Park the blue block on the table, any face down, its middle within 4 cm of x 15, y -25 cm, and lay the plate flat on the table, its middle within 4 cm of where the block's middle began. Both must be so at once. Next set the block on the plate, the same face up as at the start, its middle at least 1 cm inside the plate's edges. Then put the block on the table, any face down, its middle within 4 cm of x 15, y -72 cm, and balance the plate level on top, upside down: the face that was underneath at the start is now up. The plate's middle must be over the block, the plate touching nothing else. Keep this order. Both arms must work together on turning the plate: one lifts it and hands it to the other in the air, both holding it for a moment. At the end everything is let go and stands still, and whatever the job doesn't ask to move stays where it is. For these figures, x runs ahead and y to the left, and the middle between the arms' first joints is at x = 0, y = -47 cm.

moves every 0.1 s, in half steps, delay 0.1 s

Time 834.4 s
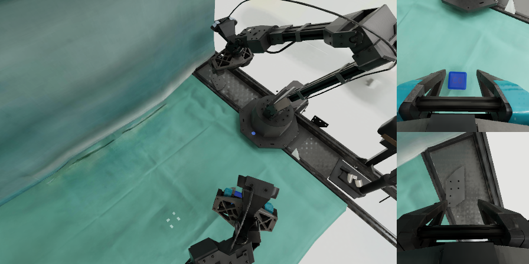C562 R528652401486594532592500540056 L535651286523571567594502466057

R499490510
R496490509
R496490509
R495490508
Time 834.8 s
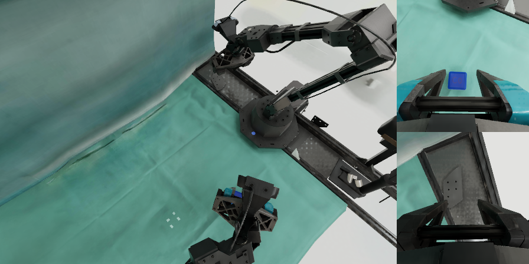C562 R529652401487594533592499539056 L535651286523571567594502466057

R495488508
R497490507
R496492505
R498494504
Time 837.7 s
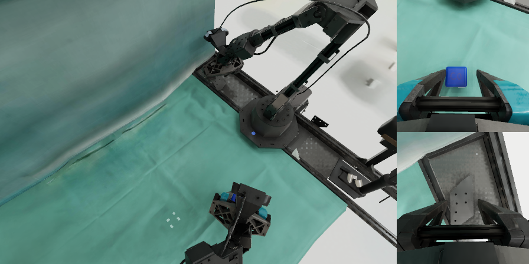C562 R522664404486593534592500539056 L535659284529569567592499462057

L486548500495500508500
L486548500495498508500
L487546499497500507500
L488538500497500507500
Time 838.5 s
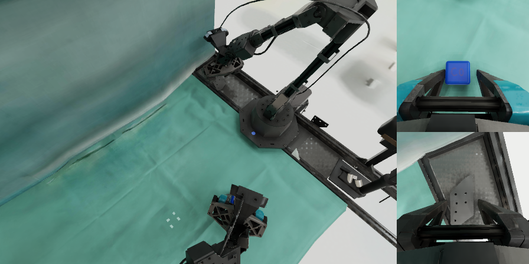C562 R522664404486593534592500539056 L534665284527571565592501461057

hold
hold
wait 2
R501504497
R500510496
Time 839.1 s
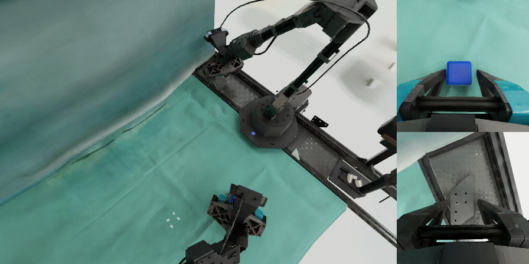C562 R522665404486593534592500539056 L533665284526571565592501462057

R501512494
R501514497
R502514499
R500512500
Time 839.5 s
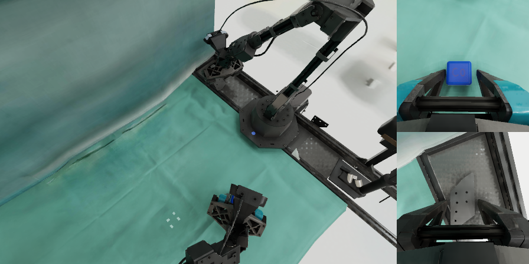C562 R522667403486593534592500539056 L533665284526571565592501462057

R502510499
R500506500
R503504501
R502504499
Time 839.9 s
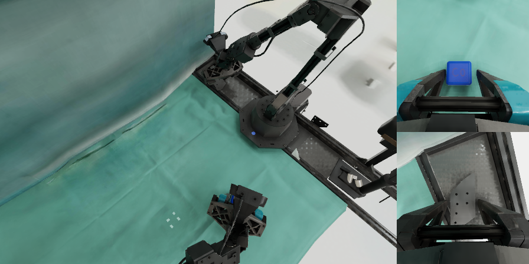C562 R521667403485593535592500540056 L533665284526571565592501462057

R503504498
R503504498
R503504498
R503504498
R503504498
R503504498
R503504498
R502504499
R503504498
R502504499
R503504498
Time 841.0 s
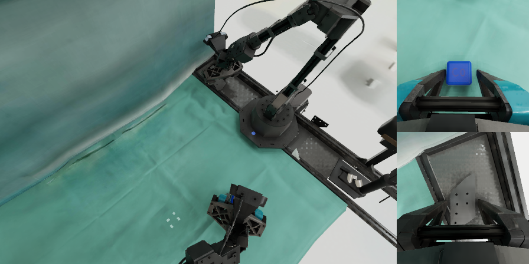C562 R521667403485593535592500540056 L533665284526571565592501462057

R503504498499502498479 L502498499500500500471
R503504498499502498479 L502498499500500500471
R503504498499502498487 L499502498500500500483
R503502498499502498490 L499500498500500500488
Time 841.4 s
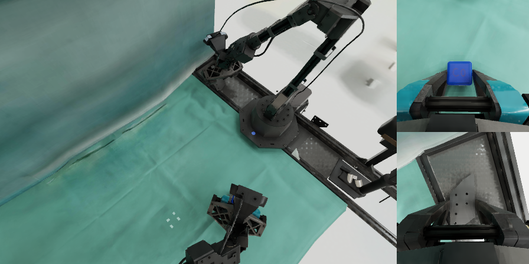C562 R521667403485592535592500539046 L533665284526571565592501461041

R503504498499502498490 L500502500500500500488
R503504498499500498490 L499502498500500500488
R501466497 L494454499
R498426497501498497490 L487410499498502501490
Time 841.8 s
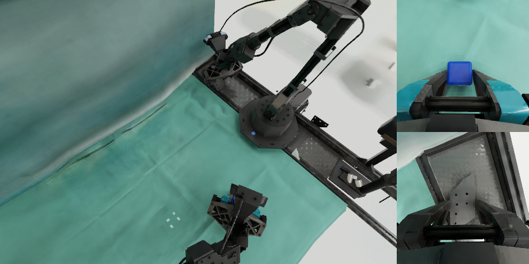C562 R522667403486593534592499540046 L533665284526571565592502461041

R479420482502492499490 L464402492496508500490
R458430472503484505490 L441412490493512500490
R446444461502478506490 L422440493491514501490
R448460455502474506490 L415464493491514501490
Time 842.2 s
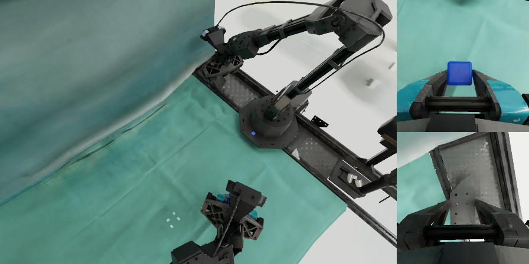C562 R518657397485594532588498547046 L525654282528575560589504454041

R447474451503472505490 L414474491490512499490
R447482446503472505490 L413480487492512498490
R462484463502480503490 L439484489493508497490
R468486461502480503490 L440486488495506496490
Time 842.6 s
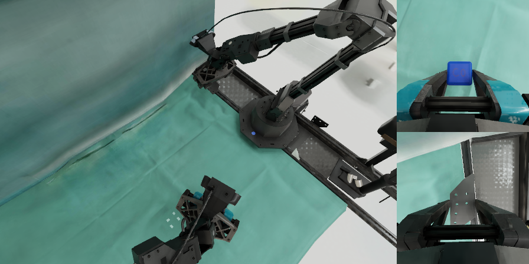C562 R511656387480594528579499561046 L511652280531578554585502448041

R469488456502478503490 L431490485493506497490
R462488441503472505490 L419490485493508497490
R472492456502480503490 L438488492495504496490
R478492455502480503490 L438492492
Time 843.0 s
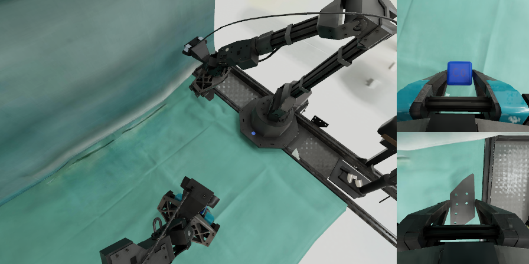C562 R506655378475593526570499572046 L500652278534580550583500444041

R479494449502478503490 L429496486497502495490
R473492436502472503490 L418496483497504495490
R480492454501480502490 L435496492
R483494454501480502490 L435498492
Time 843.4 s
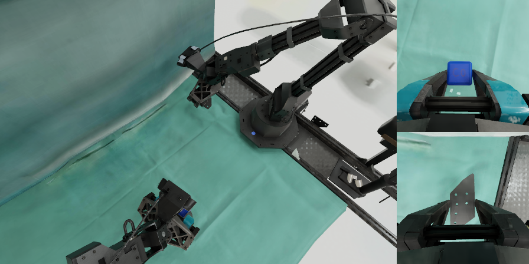C562 R503655370472593523561499579046 L490651276536580548582498442041

R484494449502478503490 L430502483
R480494435500472504490 L419500481498500497490
R483494451499480503490 L437500490
R486494452499480503490 L434504490497496495490
